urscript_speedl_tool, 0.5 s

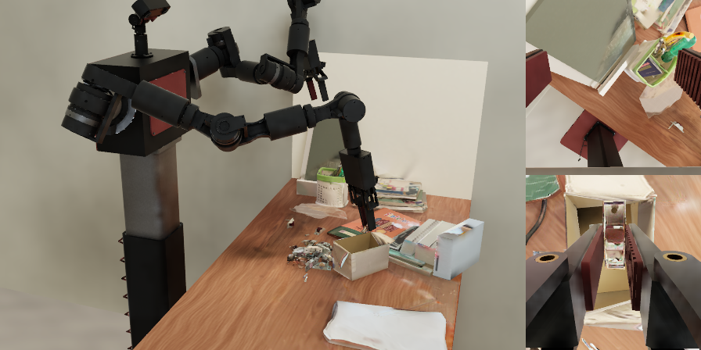R 295 724 1590, 24 97 3, 49 -9 -87, 15. L 206 518 2202, 28 96 -8, 34 -17 -93, 86. Camera 860, 0 34 94, 100 0 0

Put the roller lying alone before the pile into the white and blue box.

speedl(in_tool([-0.010, -0.005, 0.053, 0.00, 0.00, 0.00]), a=5) # right
rq_move(223) # right
speedl(in_tool([0.000, 0.000, 0.000, 0.00, 0.00, 0.00]), a=5) # left
rq_move(0) # left
